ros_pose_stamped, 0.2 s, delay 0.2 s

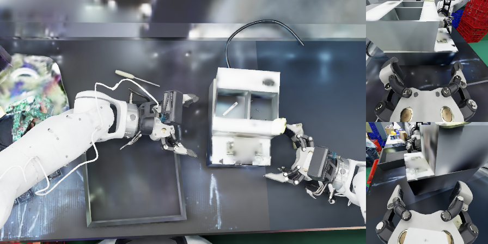R 396 -287 66, 39 91 -11, 92 -39 4, 120. L 450 -115 79, -7 -98 -20, -100 7 0, 120. Camera 285 3 958, 20 -9 -98, -4 -100 9
right_pose: {position: {x: 0.3961, y: -0.2870, z: 0.0658}, orientation: {x: -0.614, y: -0.424, z: -0.562, w: 0.357}}
right_gripper: {position: 0.1196}
left_pose: {position: {x: 0.4504, y: -0.1149, z: 0.0789}, orientation: {x: 0.528, y: -0.567, z: 0.431, w: 0.463}}
left_gripper: {position: 0.1202}

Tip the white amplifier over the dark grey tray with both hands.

right_pose: {position: {x: 0.3964, y: -0.2729, z: 0.0667}, orientation: {x: -0.613, y: -0.425, z: -0.562, w: 0.357}}
right_gripper: {position: 0.1202}
left_pose: {position: {x: 0.4480, y: -0.1306, z: 0.0707}, orientation: {x: 0.528, y: -0.567, z: 0.432, w: 0.463}}
